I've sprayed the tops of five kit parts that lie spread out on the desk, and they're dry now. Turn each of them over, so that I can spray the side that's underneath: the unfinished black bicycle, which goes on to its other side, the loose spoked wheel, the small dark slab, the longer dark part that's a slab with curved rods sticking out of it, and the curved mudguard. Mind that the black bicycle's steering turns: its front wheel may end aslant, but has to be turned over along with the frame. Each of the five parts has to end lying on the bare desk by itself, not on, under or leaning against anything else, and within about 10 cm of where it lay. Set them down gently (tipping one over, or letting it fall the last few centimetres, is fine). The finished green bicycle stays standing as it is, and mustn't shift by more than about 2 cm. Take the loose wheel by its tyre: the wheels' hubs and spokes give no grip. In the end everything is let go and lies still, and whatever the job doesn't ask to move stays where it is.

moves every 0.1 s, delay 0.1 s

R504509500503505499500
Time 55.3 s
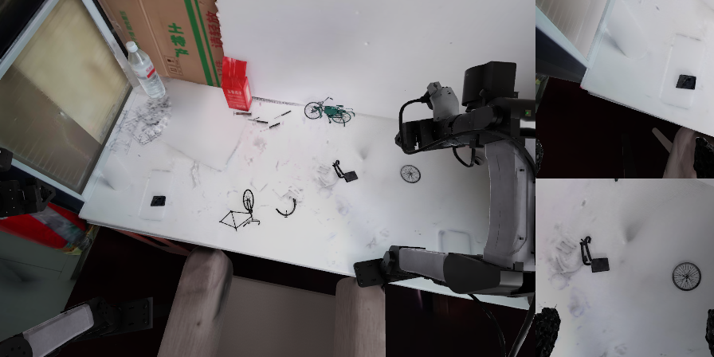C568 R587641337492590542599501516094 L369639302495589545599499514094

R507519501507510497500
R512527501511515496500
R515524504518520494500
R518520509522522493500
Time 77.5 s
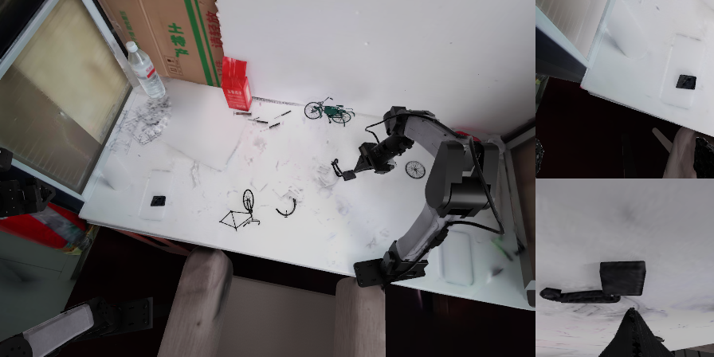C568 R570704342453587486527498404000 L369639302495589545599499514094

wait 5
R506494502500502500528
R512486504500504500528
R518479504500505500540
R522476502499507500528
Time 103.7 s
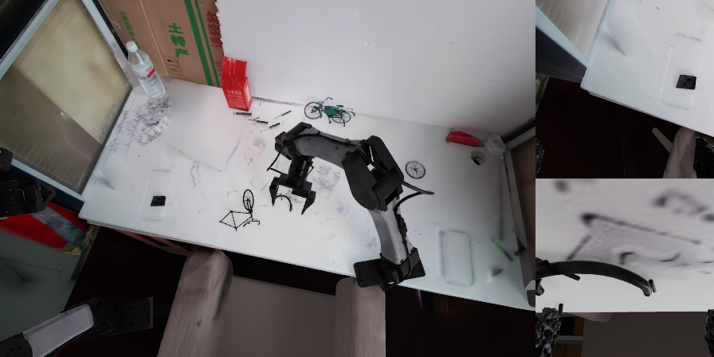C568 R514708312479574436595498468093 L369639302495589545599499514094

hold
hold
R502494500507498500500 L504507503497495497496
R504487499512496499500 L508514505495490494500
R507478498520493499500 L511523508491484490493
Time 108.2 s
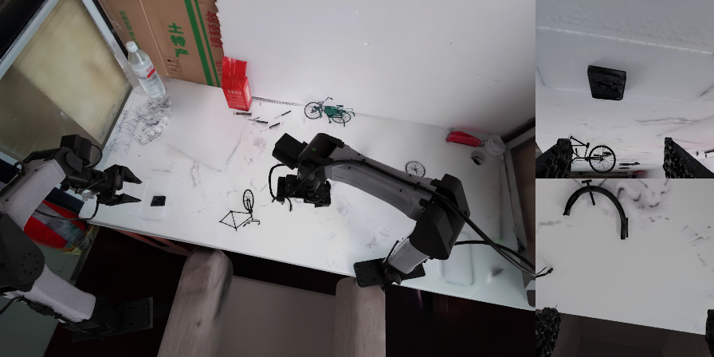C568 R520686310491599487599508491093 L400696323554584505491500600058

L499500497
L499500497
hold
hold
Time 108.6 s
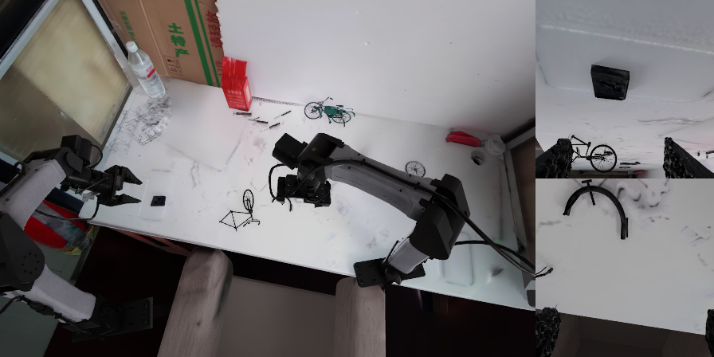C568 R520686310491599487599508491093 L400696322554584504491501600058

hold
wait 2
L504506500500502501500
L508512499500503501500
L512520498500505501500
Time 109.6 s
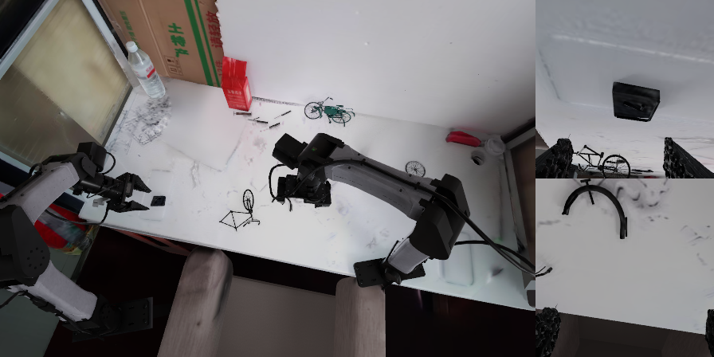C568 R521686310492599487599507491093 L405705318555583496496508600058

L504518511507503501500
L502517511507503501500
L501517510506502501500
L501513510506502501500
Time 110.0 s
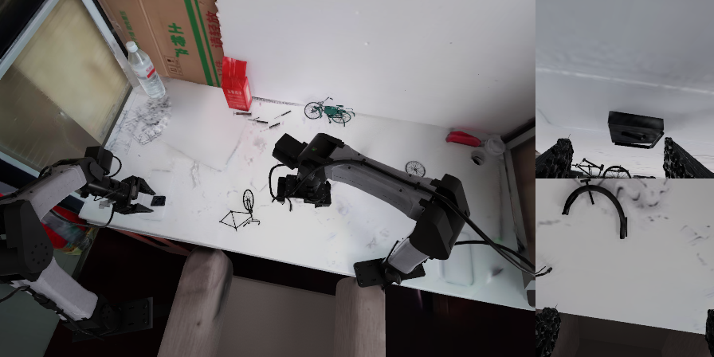C568 R521686310492599487599507491093 L405710318555583496497507600058

L501509510506502501500
L501505510506502501500
L501503509506502501500
L501503507505502501495
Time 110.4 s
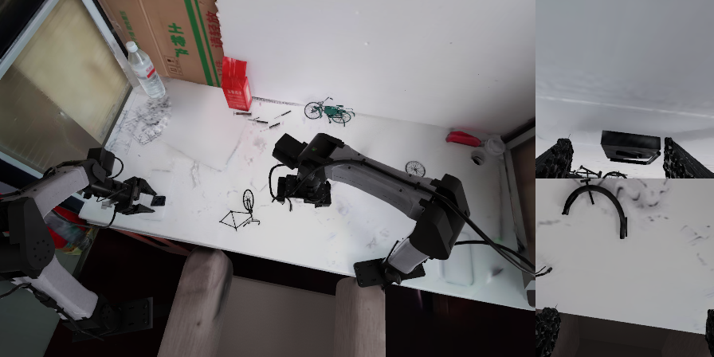C568 R521686310492599487599507491093 L405712319555584497497506600058

L501503507505502501495
L501503506505502501490
L501502505504502501490
L501502504503502501490
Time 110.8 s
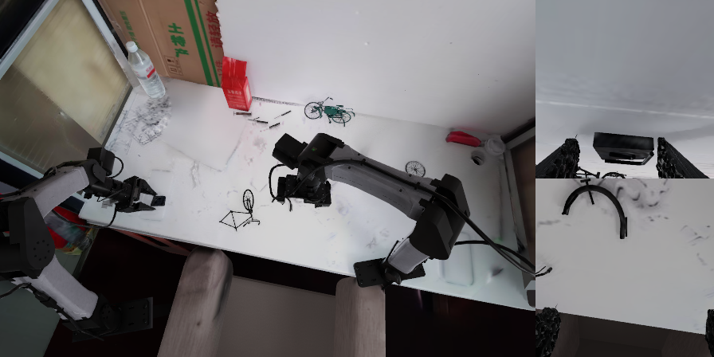C568 R521686310492599487599507491093 L405712320555584499497503600045

L501502501501502501490
L500501500500501501490
L499501499500500501490
L498501499499500501490
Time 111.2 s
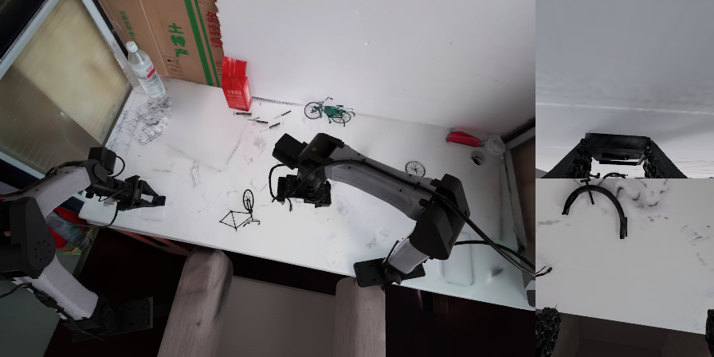C568 R521686310492599487599507491093 L406712321555584500499501600033

L498501499499500501490
L498501499499500501495
L498501499499500501495
L498496499499500501495
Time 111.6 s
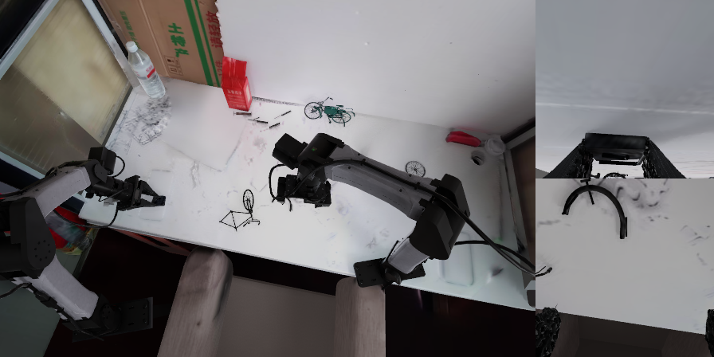C568 R521686310492599487599507491093 L406712321555584500499501600033

L498491499499500501505
L498480499
L498469499
L499470500
L500473502
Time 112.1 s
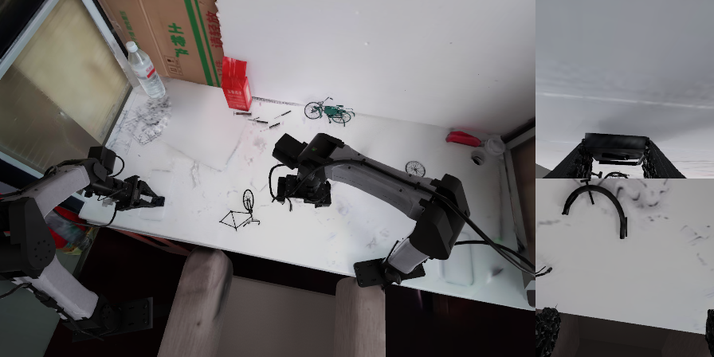C568 R521686310492599487599507491093 L406710320554584497499504600033

L500478501
L500478503504499500500
L500478505504499500500
L500478505505499500500
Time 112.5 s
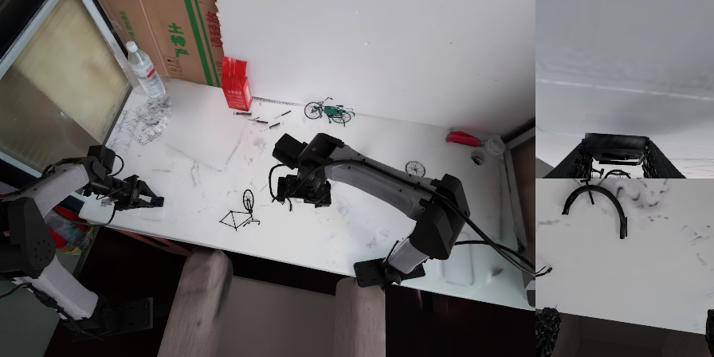C568 R521686310492599487599507491093 L406709320554584496499506600033

L500481505504499500500
L500487504
L500495502
hold
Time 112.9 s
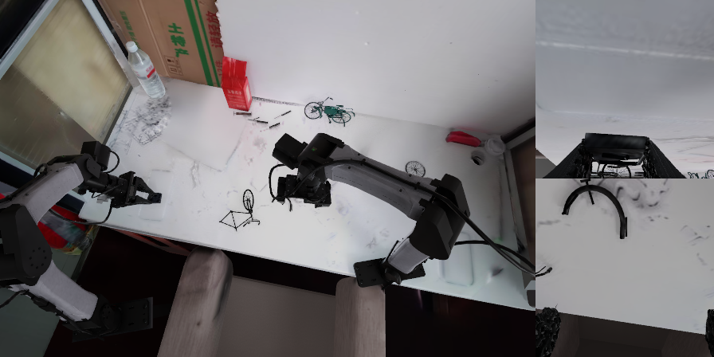C568 R521686310492599487599507491093 L406704321554584500499501600033

hold
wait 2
L500499501503503504500
L500497501507507507500
L500496502511511512500
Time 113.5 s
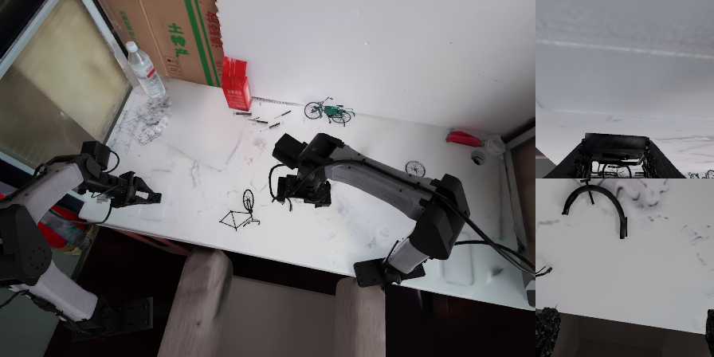C568 R521686310492599487599507491093 L406704321552585499500501600033

L499495503515514515500
L498497504517516517500
L496501505518516518500
L494504507519516519500
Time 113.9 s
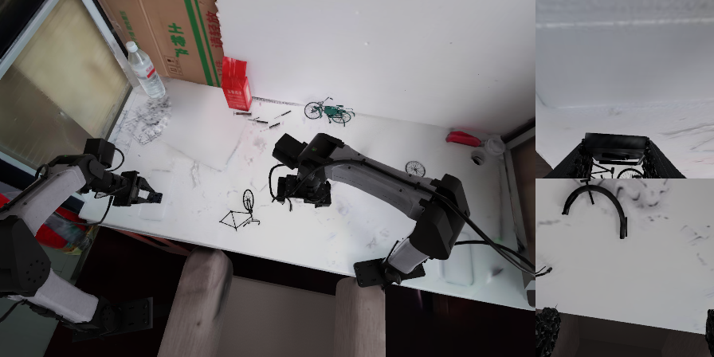C568 R521686310492599487599507491093 L407701320541591503514490599033

L493504509520516520500
L493502511520516521500
L493501514521516521500
L493501515522515521500
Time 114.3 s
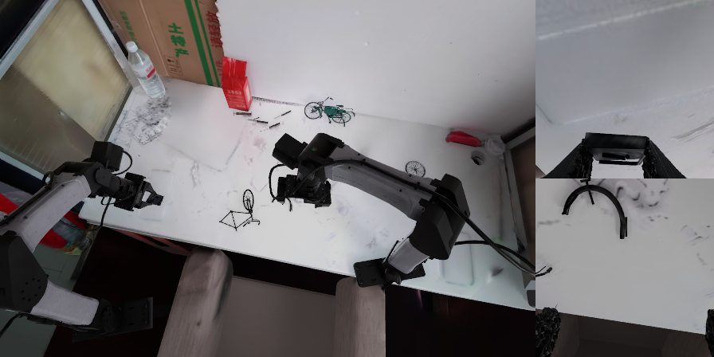C568 R521686310492599487599507491093 L408701319526596511531481593033

L492501515522515521500
L492500517522514522500
L492498519523514522500
L492497520523513522500
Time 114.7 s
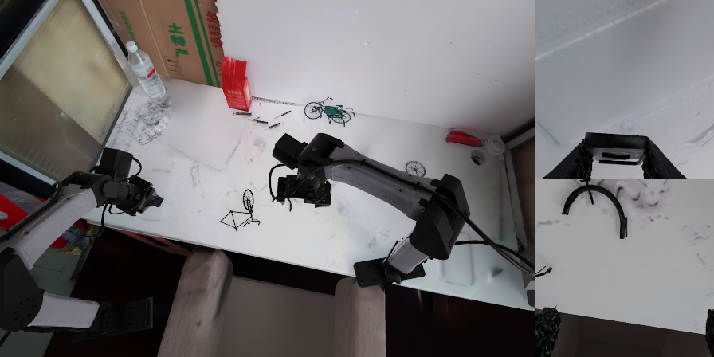C568 R521686310492599487599507491093 L408701319512597522548475584033

L492496520523513523500
L493494521524512523500
L493493522525511523500
L493492522525510523500
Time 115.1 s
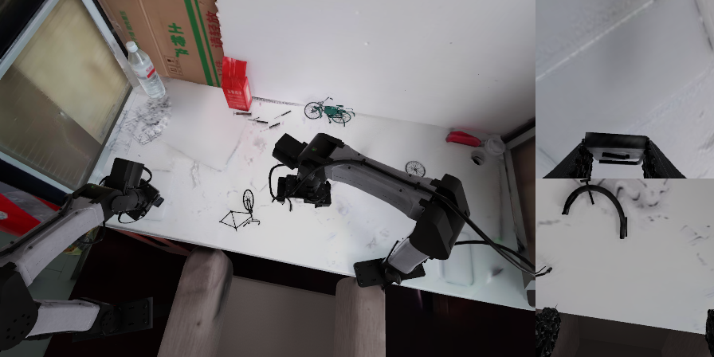C568 R521686310492599487599507491093 L408702320497594535564474573033

L493490523526509524500
L493488524527508524500
L493487524527507524500
L493485524527505524500
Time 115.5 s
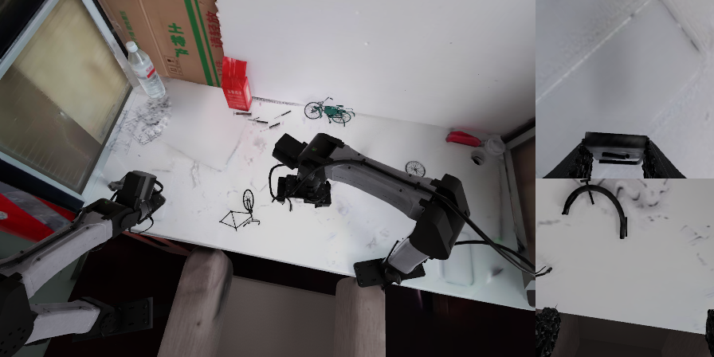C568 R521686310492599487599507491093 L408703320484585550577479561033

L494483524528504524500
L495482524529502523500
L494483522528501523500
L494484521528498524500
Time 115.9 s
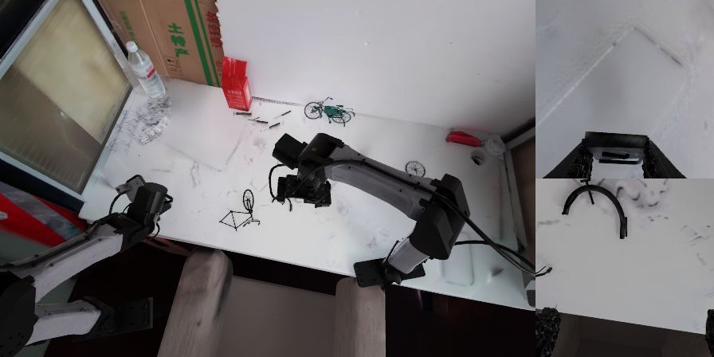C568 R521686310492599487599507491093 L408702323473569567585484551033

L494487519527497524500
L494489517526494524500
L493487515527492523500
L494485514527490521500
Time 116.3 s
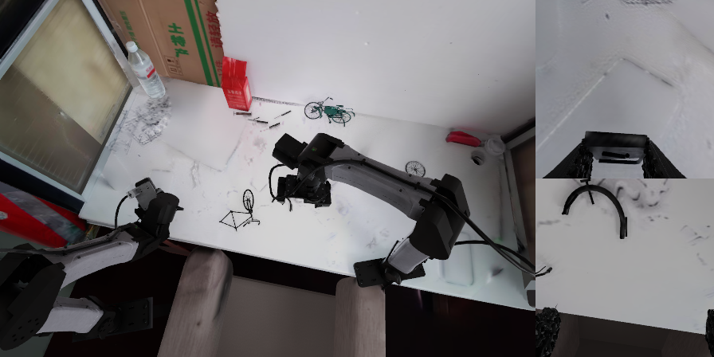C568 R521686310492599487599507491093 L409703327461549578588496547033

L493484511527488520500
L493483508526485517500
L492484505525483515500
L492485503523483512500
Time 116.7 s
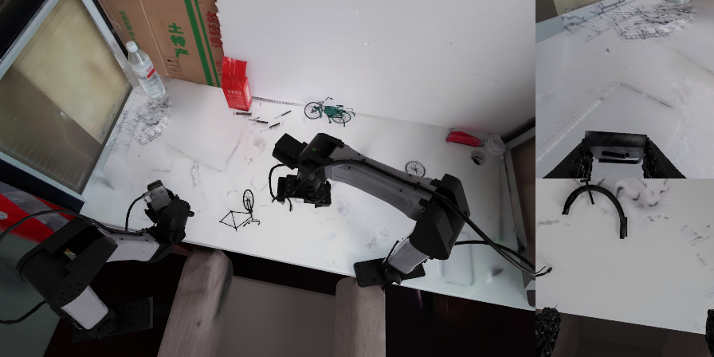C568 R521686310492599487599507491093 L409705329448526582585506552033

L493484503521482508500
L494486501518484504500
L493489498514487501500
L492495495511489500500
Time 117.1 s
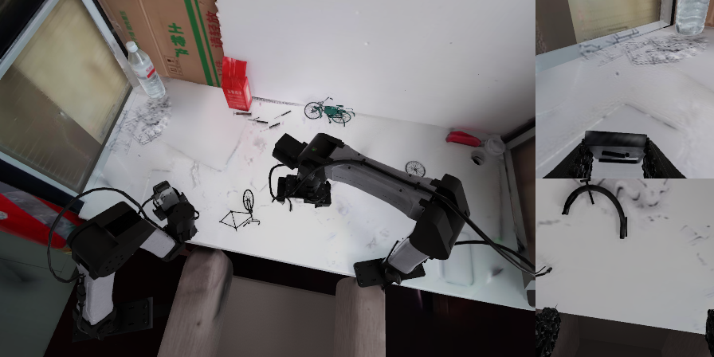C568 R521686310492599487599507491093 L410703332439509578579506561033

L492499493508491500500
L493500494506492500500
L494500493505494500500
L494501494504495499528
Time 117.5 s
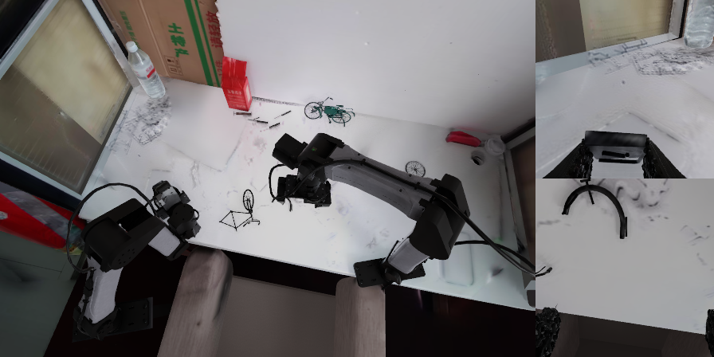C568 R521686310492599487599507491093 L409702332435505576576503565033

L494503493503496500528
L494504494502497500517
L495504494502497500500
L496503495502497500500
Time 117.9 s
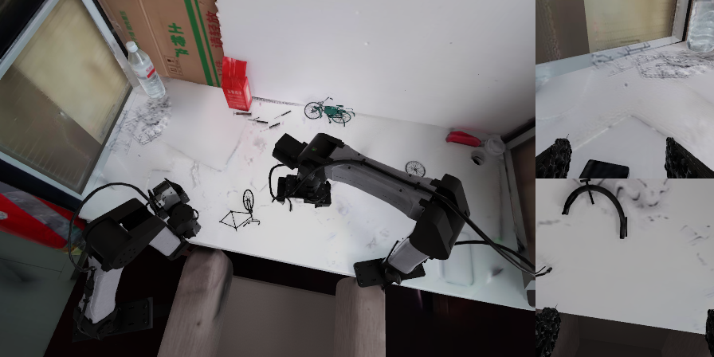C568 R521686310492599487599507491093 L408703332433505574575504566060

L497500496502498499500
L498498498
L499498499
hold
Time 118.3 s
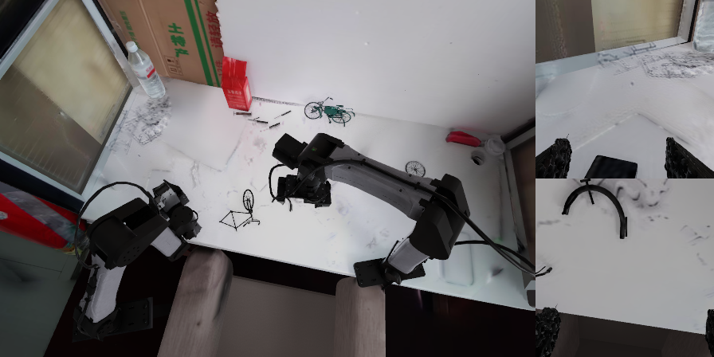C568 R521686310492599487599507491093 L408703331432504573573502568060

hold
hold
hold
L510498493498505499495
L521494486497509498495
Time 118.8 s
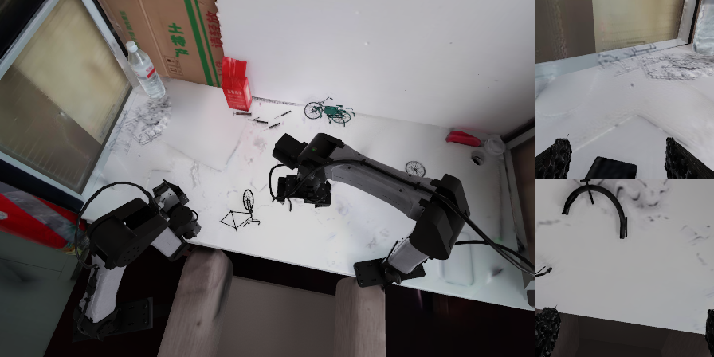C568 R521686310492599487599507491093 L408703330432504573574502568058

L533490480496514497490
L539484480497515495492
L529488486497512495495
L527495484495511497492
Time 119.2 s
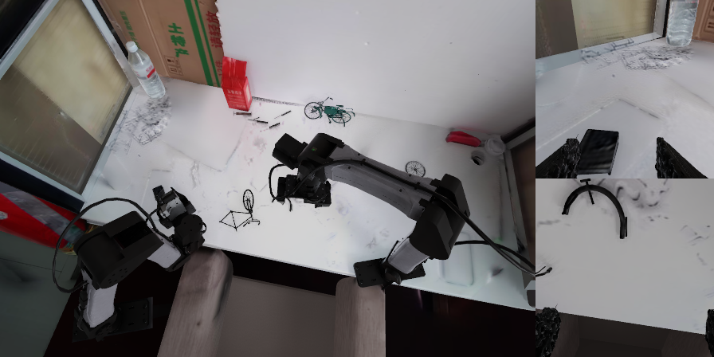C568 R521686310492599487599507491093 L419699324444508582583501556048

L528499482493512497495
L524500484494511498500
L527498482494512497492
L528499481493511497495
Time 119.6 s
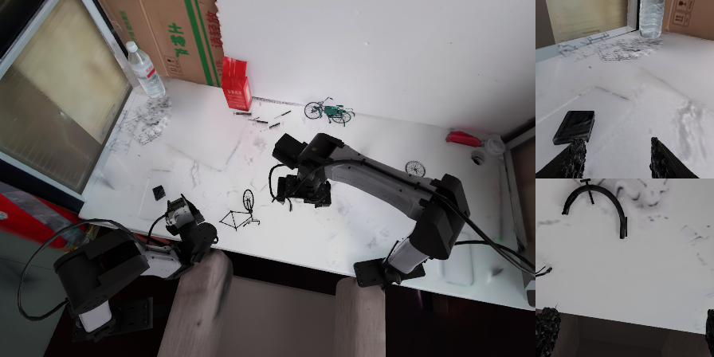C568 R521686310492599487599507491093 L427699319453512587588502547039

L525498483494510497495
L530495482494510496492
L531496481494509496495
L529495483494508496500
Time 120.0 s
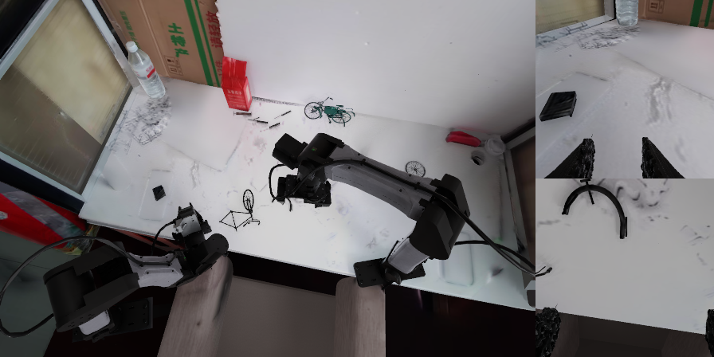C568 R521686310492599487599507491093 L437699312464517592593504536029

L530495480494508496491
L528495479493507496495
L528494479493507497495
L530494477493506497500
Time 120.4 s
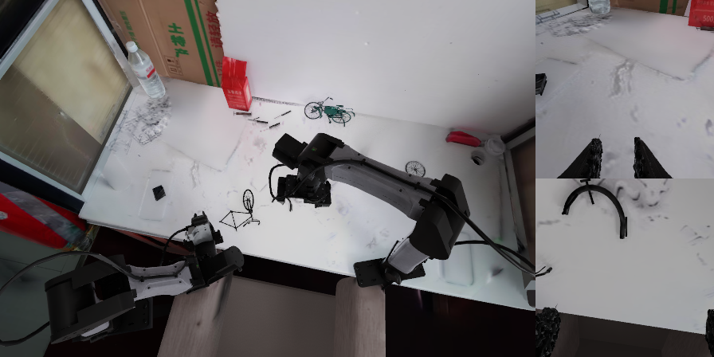C568 R521686310492599487599507491093 L449699306474523594597502526023

L529495476492506498500
L529496475492505499500
L527500475492504501500
L522503477492503503500
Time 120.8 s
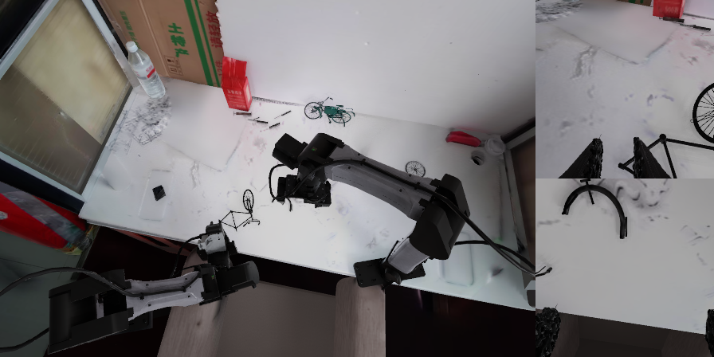C568 R521686310492599487599507491093 L462697299484529594598497518022

L516505479492502504500
L511504482493501504500
L504502489495500504500
L502502491495499505500
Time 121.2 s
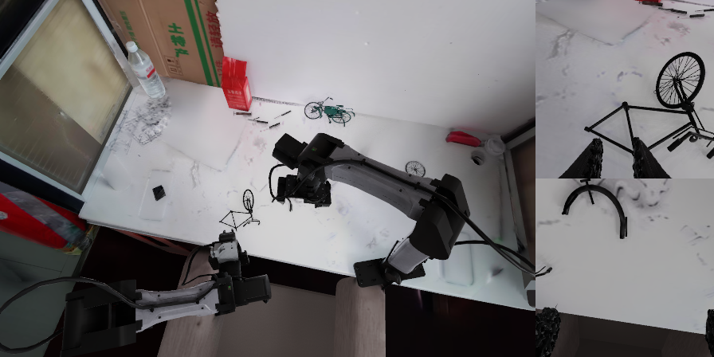C568 R521686310492599487599507491093 L470698293488534593599497514022

L502501492496499505500
L504500492496499504500
L503500492497499504500
L501499493497499504500
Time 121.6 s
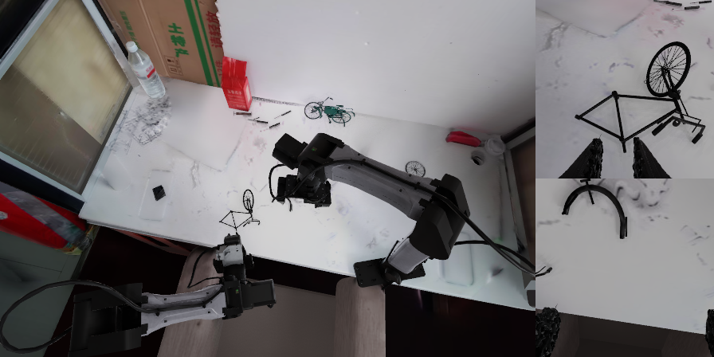C568 R521686310492599487599507491093 L473698291488536593599497514022

L501499494497499504500
L501499494497499504500
L501499494497499504500
L498500495498499504500
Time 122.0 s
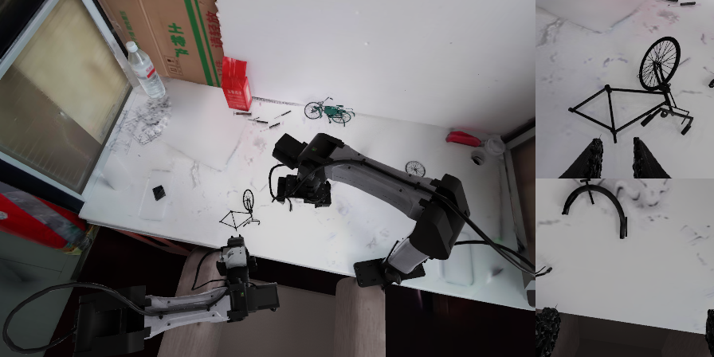C568 R521686310492599487599507491093 L475698290488537592599497514022

L495500497498499505500
L494500498499499505500
L494499499499499504500
L495499499499499504500
